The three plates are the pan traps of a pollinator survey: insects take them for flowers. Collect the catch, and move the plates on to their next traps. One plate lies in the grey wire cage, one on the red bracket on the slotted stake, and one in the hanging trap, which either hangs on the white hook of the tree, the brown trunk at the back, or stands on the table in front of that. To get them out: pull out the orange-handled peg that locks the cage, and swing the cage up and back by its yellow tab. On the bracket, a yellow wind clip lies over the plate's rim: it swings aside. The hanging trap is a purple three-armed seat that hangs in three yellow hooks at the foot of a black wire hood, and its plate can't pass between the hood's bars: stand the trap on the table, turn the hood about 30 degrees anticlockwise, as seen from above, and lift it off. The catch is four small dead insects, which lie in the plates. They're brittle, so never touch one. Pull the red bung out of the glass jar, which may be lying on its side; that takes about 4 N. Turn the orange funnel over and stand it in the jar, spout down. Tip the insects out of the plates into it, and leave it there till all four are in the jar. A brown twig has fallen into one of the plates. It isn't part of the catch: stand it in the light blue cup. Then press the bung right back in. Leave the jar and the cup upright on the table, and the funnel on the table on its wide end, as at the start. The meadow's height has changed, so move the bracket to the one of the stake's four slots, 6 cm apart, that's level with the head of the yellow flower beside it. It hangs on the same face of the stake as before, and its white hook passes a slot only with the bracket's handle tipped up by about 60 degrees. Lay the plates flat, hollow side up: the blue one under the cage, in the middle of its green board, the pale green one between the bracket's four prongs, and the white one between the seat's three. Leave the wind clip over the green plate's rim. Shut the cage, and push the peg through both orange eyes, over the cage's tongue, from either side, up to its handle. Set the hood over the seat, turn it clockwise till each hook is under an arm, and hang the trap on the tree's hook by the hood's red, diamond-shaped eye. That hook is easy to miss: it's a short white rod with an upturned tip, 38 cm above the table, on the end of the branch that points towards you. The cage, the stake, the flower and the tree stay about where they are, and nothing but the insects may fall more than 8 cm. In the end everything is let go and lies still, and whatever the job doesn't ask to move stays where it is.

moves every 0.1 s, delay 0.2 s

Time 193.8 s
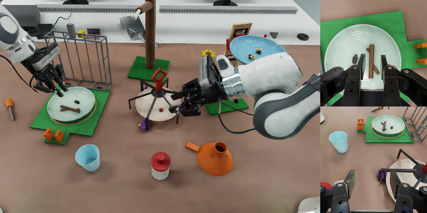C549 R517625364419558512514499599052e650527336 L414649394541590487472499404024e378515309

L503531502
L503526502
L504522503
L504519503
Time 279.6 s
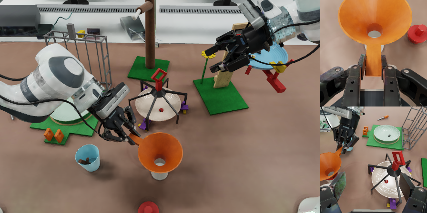C549 R543595381418557497496500600078e632512277 L489644339563571468455500411024e391514299

L502511499
L502510499
L502507499
L503505500
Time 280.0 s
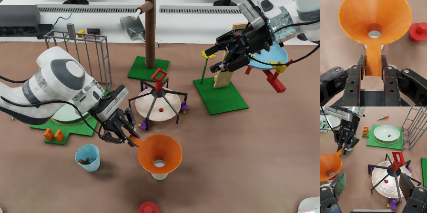C549 R543595381418557497496500600078e632512277 L489646339563571468455500411024e391515301

L502505500
L502505500
L502505500
L502505500
L502505500
L502505500
L502505500
L501504499
L500504499
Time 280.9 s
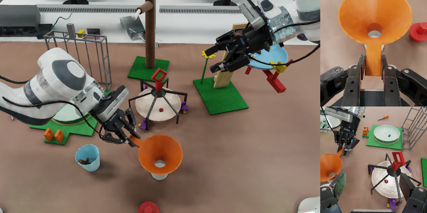C549 R543595381418557497496500600078e632512277 L490646339564570468455500411024e392515302

L499504498
L498504498
L498503498
L498503498
L498503498
L498503498
L498503498
L498503498
L498503498
L498503498
L498503498
L499502498
L499502498500500501526
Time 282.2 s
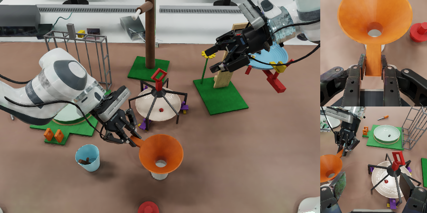C549 R543595381418557497496500600078e632512277 L490647339564570468455500411024e392515303

L499501498500500501526
L499500499499500501526
L499498499499500500518
L499495501500499499505
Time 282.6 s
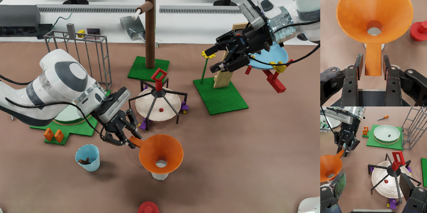C549 R543595381418557497496500600078e632512277 L490648339563571468455500411039e393516303

L500491503
L501490503
L501489503
L501489502
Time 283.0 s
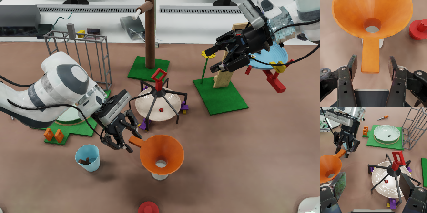C549 R543595381418557497496500600078e632512277 L489650338562571467455498411050e393516304

L501489503
L501489503
L501489503
L501489502
L501489502
L501489502
L501489502
L501489502
L500489502
L500490502
L500492501
L499494500
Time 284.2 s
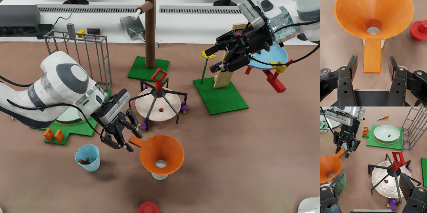C549 R543595381418557497496500600078e632512277 L490649339563571468456499410050e393516304

L499496499
L498496499
L498496499
L498496499
L498496499
L498496499
L498496499
L498497498
L498498498
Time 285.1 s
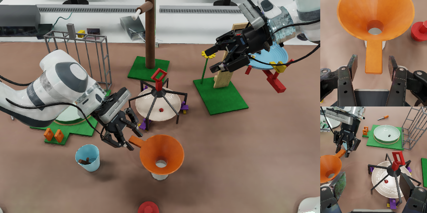C549 R543595381418557497496500600078e632512277 L490648339563571469456500410050e393516303

L498499498
L498500498
L498501498
L498501498
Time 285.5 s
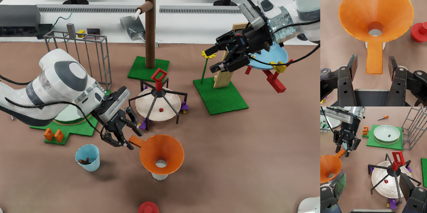C549 R543595381418557497496500600078e632512277 L490647340564570469456500410050e392515303

L498501498
L498501498
L498501498
L498501498
L498500498
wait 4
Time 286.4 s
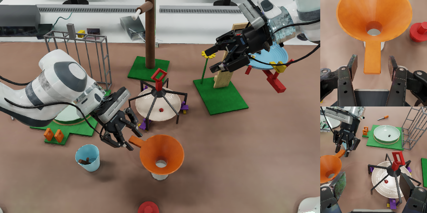C549 R543595381418557497496500600078e632512277 L490648339564570468456500410050e392515302

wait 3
R497501503501499497500 L496495502
R493502505502497494500 L493490504
R485504510503494488500 L489485507
R478506515505491482500 L485481508
R471507522504490478493 L482480508
R466509527504490476493 L480480507500501503500
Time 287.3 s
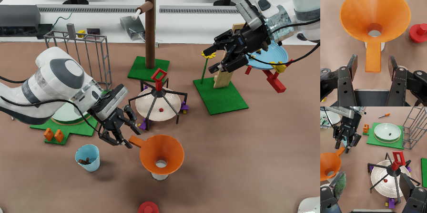C549 R541596380421562496493497600078e632512278 L489645340565569469456500410050e391514300

R464510531504490476490 L480482506499501504500
R464511533504489477500 L482483506499501504500
R464511534504489477494 L486489504499501504500
R464510535504490478500 L490495502499500504500
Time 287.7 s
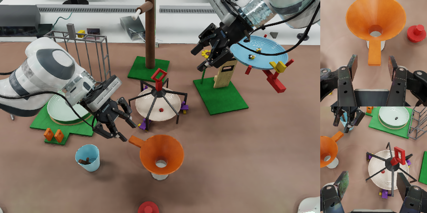C549 R533597383439579494481493598069e628512286 L485638342566568469456502410050e387513295

R464509536504490478495 L493501501499500504500
R463509534503490479500 L494503500499501505500
R463509533503490478494 L495503500499501504500
R462509532503490478500 L496503501499501504500
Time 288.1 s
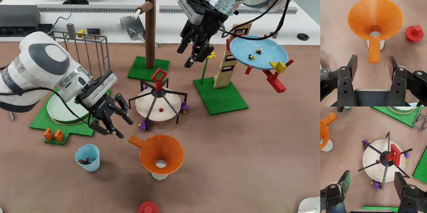C549 R525600389461592495469492595063e624513301 L483635343566568469456502410050e386512292

R461510532503491478494 L496502501499500504500
R460512533504491478500 L496502501499500504500
R467520530503494482500 L496502501499500504500
R475527527502497487500 L496502501499500504500
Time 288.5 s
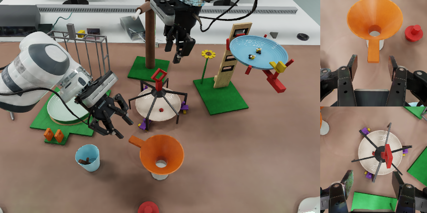C549 R516600394484599497456495590057e618519317 L483636343566569469456502410050e386512292

R484531524502499491500 L496502501499500504500
R492529522502500492500 L497502502499500503500
R497521518502501493500 L499501502
R498517515502501495500
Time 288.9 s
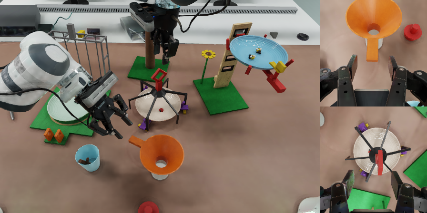C549 R509606398495600498450499586056e610527329 L482636343564570468456500410050e386512292

R499516513503502496500
R500517512503502496500
R500518512503502496500
R499521512503502496500 L502499501
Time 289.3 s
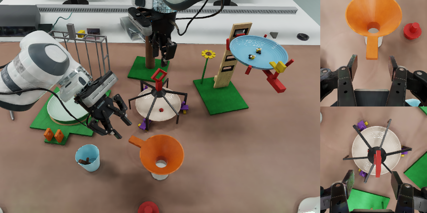C549 R508609399497600497449501586056e608529331 L481636343564570468456499410050e386512292

R499522512503502496500 L502499501
R499520512503502497500 L502499501
R499517512504502497500 L502499500
R499514512504502497500 L503499500
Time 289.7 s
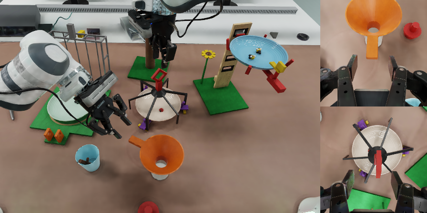C549 R508611399498600497449502586056e608530332 L481636343563570468456499410050e386512292

R499513511504502497500 L502500500
R499513511504502497500 L502500500
R499513511504502497500
R499513511504502497500
R499513511504502497500
R498512509503501498500
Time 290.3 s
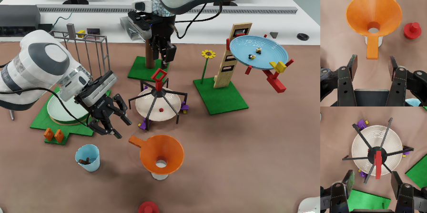C549 R508612399498600497449502586056e607530332 L481636343563570468456499410050e386512292

R498508506
R499503504
R500499504
R500497503
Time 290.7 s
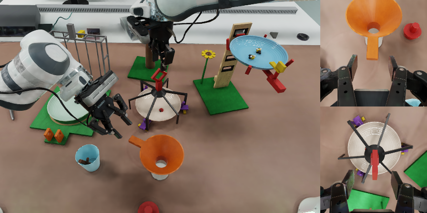C549 R508615401500600499450500587056e606531333 L482636343563570468456499410050e386512292

R500497503
R500497503
R500497503
R500497503
R500497503
R500498502
hold
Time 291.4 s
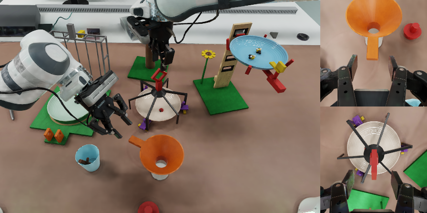C549 R508615401500600500450500587056e606532333 L482636343564570468456499410050e386512292

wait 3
R501506500
R501511500
R500517499
R500520499
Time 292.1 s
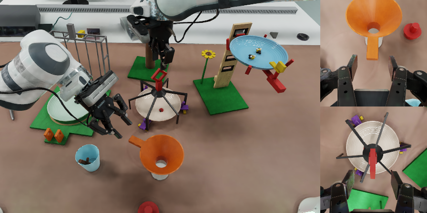C549 R508615402500600500450499587056e606532333 L482636343563570468456499410050e386512292

R500517499
R500516498
R501514498
R502514497
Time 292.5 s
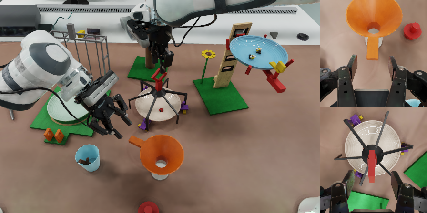C549 R508619402500600500450500587056e606533335 L482636343563570468456499410050e386512293

R502512497
R502512497
R502511497
R502512497
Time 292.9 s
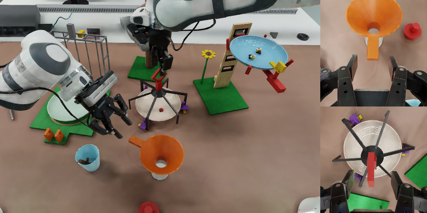C549 R507622402500600500450500587056e605534335 L482636343564570468456499410050e386512293

R502511498
R502509498
R502506498
R502504497
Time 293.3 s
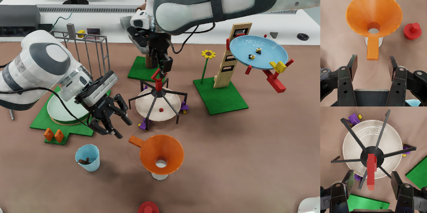C549 R507625402500600500450500587056e605534336 L482636343564570468456499410050e386512293

R502503497
R503503497
R503502498
R503501498
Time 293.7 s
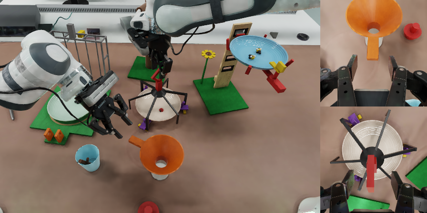C549 R507626402500600500450500587056e605534336 L482636343564570468456499410050e386512293

R503501498
R503501498
R503501498
R503500498
R504499499
R504498499
R504497499
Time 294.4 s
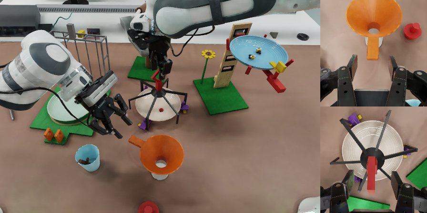C549 R507627402500600500450500587056e605534336 L482636343564570468456499410050e386512293

R504497499
R504497499
R504497499
R503497500
R503498500
R502499500
hold
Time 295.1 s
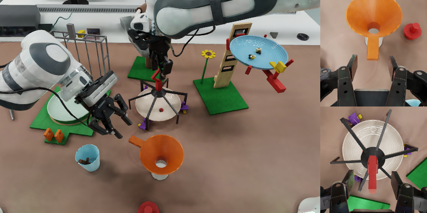C549 R508626402500600500450500587056e605534336 L482636343564570468456499410050e386512293

hold
hold
hold
hold
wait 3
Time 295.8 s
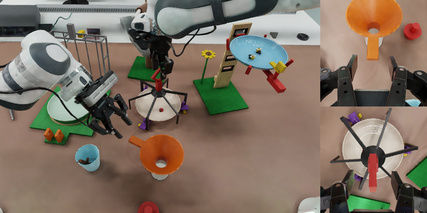C549 R508626402500600500450500587056e606534335 L482636343564570468456499410050e386512293

R499499499499500500460
R499499499499500500460
R499499499499500500460
R499499499499500500460
R499499499499500500475
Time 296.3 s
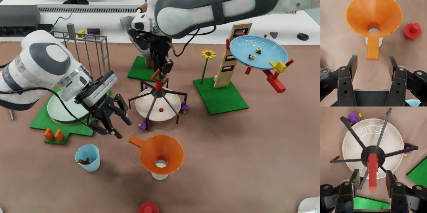C549 R508626402500600500450500587033e606534335 L482636343564570468456499410050e386512293

R499499499499500500485
R499499499499500500490
R499499499499500500490
R499499499499500500490
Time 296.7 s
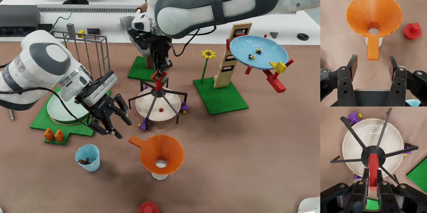C549 R508626402500600500450500587010e606534335 L482636343564570468456499410050e386512293

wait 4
R499500500500497500490
R498500500500494500490
R498500501500489500490
R499500502500485500490
R500501503500482500490
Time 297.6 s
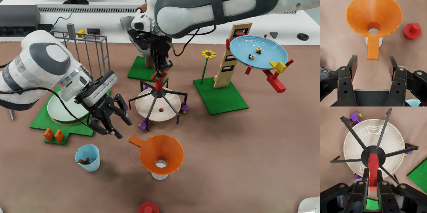C549 R508626401500600500450500586010e606534335 L482636343564570468456499410050e386512293

R500501504501481500490
R499502505501481500490
R499503505501481500490
R499503505501480500490
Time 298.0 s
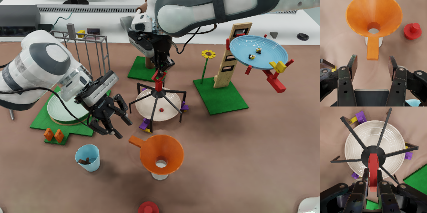C549 R508625401500600499437501577010e606533336 L482636343564570468456499410050e386512293

R498503505501480500490
R498503505501480500490
R499503505501480500490
R499503505501482500490
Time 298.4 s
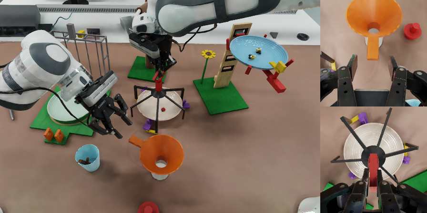C549 R508625401500600499424501565010e607534336 L482636343564570468456499410050e386512293

R499503505501484500490
R499503505501489499490
R499503505502492499490
R498503505502494499490
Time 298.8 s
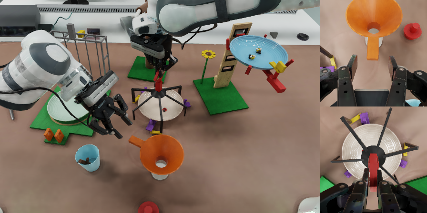C549 R508625400500600498415500553010e608534337 L482636343564570468456499410050e386512293

R498503506501495500490
R498503506501496500490
R499503506501497500490
R498503506501497500490
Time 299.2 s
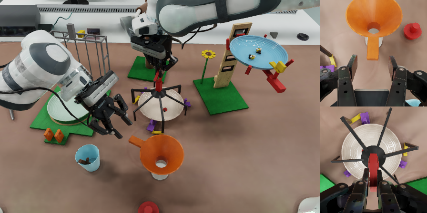C549 R508625400500600499414501551010e608534337 L482636343564570468456499410050e386512293

R498503506501497500490
R498503505501497500490
R498503505501497500490
R498503505501497500490
R498503505501497500490
R498503505501497500490
R498502505501497500490
R498502504
R498501503
R499500502
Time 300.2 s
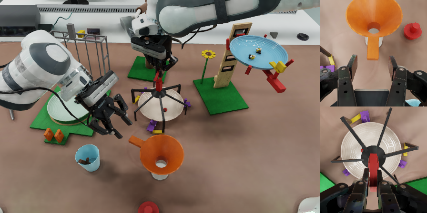C549 R508626401500600499413501549011e607534338 L482636343564570468456499410050e386512293

hold
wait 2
R500501500500496500490
R500501500500493500490
R503501500500491500490
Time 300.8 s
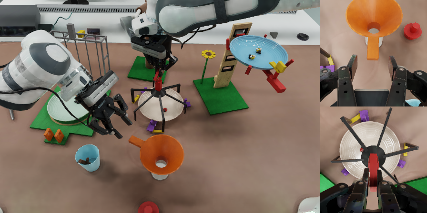C549 R508626402500600500412500548011e607535338 L482636343564570468456499410050e386512293

R506500500500490500490
R509500499500490500490
R508501498500493499490
R509502497501493499490
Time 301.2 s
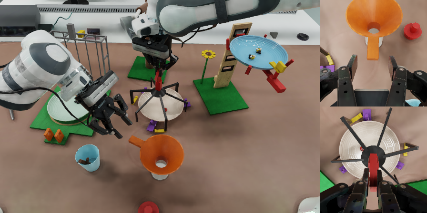C549 R508626402500600499408500540011e608535338 L482636343564570468456499410050e386512293

R509503496501492499490
R508503495501493499490
R508503495501496499490
R507502495
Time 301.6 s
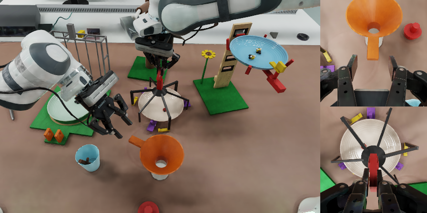C549 R509626403500600499406500533011e609535339 L482636343564570468456499410050e386512293

R506502496
R506501496
R506501496
R506501496
R506501496
R506501496
R505501497
R505500497
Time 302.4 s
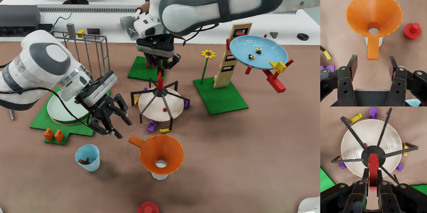C549 R510626402500600499405500531011e609535339 L482636343564570468456499410050e386512293

R504500498
R503500499
R502500499
hold
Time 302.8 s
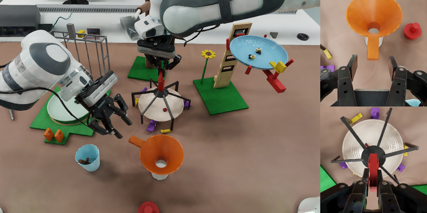C549 R511626402500600500405501530011e610534338 L482636343564570468456499410050e386512293

hold
hold
hold
hold
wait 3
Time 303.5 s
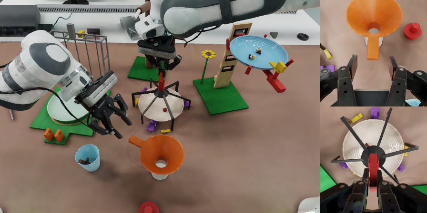C549 R511626402500600500405500530011e610534338 L482636343563570468456499410050e386512293

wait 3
R500494501
R500489502
R500481502
R499476501
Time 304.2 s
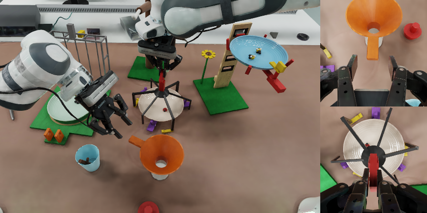C549 R511626402500600501405500530011e610533337 L482636343563570468456499410050e386512293

R499471499
R498468498
R496467497497500501490
R495467496496500501490
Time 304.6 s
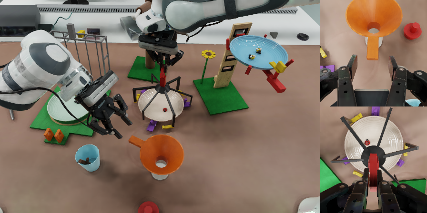C549 R512622403501600503405500530011e611532336 L482636343563570468456499410050e386512293

R496462495495500501490
R496456494495500501490
R501445484495500502490
R506437474495501502490
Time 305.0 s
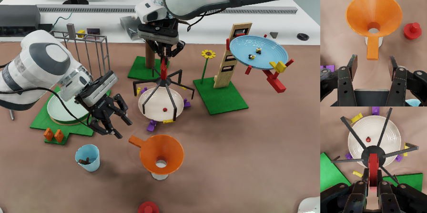C549 R512611403502600504405500531011e611530334 L482636343563570468456499410050e386512293

R513430464496502502490
R518427459496502501490
R521426457497503501490
R522429456497503501490
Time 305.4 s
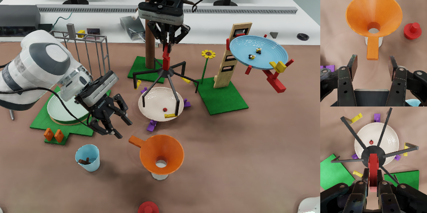C549 R515594397501600503406500534011e613525328 L482636343563570468456499410050e386512293

R523431457497503501490
R523433458497503501490
R524433458497504501490
R525432459497504502490
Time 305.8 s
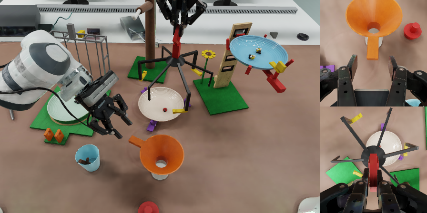C549 R521573386501600502407500537011e618518316 L482636343563570468456499410050e386512293

R527430460497505502490
R529430460497505503490
R534432460497506503490
R538434461497507503490
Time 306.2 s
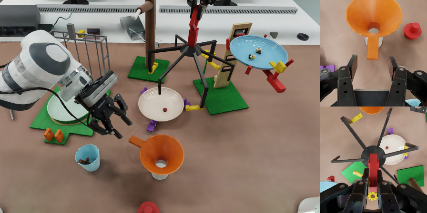C549 R529557375502600502409501541011e620514305 L482636343563570468456499410050e386512293

R546439463498508503490
R552444465498509503490
R551454470498509503490
R548463475499507503490e513499467
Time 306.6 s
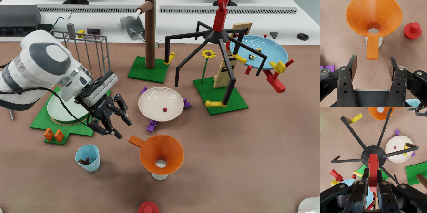C549 R542537363503600501414502550011e622512292 L482636343563570468456499410050e386512293

R544471479499506503490e513500471
R532481483498503504490
R532488484497503503490
R535492485497504503490
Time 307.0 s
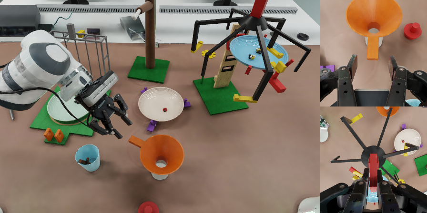C549 R557526356503600503420501560011e625512281 L482636343563570468456499410050e386512293

R540492484497505503490
R533493485498503503490
R535494485498504503490
R537496486498504503490
